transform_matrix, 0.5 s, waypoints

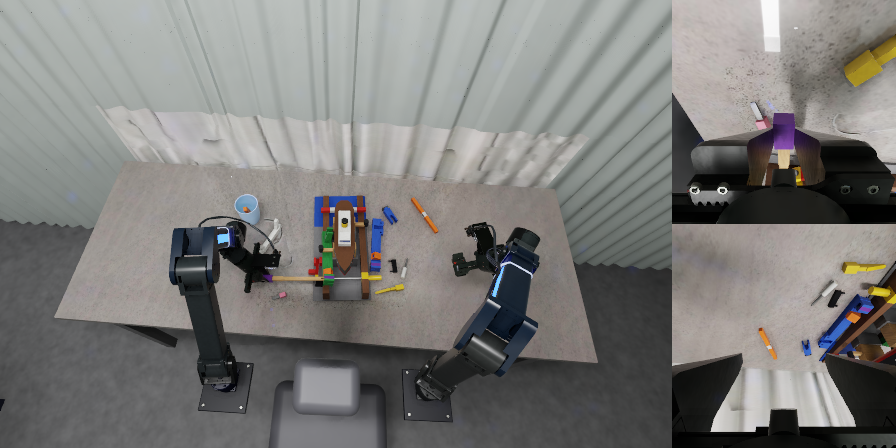R 333 -381 225, 45 24 -86, -29 95 11, 81. L 309 216 62, -13 -43 -89, 99 -2 -13, 20. Camera -82 -27 1173, 47 2 -88, 4 -100 0
right matrix: -0.845 -0.290 0.450 0.333 -0.201 0.951 0.237 -0.381 -0.496 0.110 -0.861 0.225; gripper: 0.081
left matrix: -0.037 0.991 -0.127 0.309 0.902 -0.022 -0.430 0.216 -0.429 -0.130 -0.894 0.062; gripper: 0.020

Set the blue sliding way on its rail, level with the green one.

right matrix: -0.529 -0.790 0.310 0.391 -0.543 0.596 0.591 -0.282 -0.652 0.144 -0.745 0.163; gripper: 0.082
left matrix: -0.038 0.991 -0.126 0.309 0.901 -0.021 -0.434 0.214 -0.432 -0.130 -0.892 0.063; gripper: 0.000
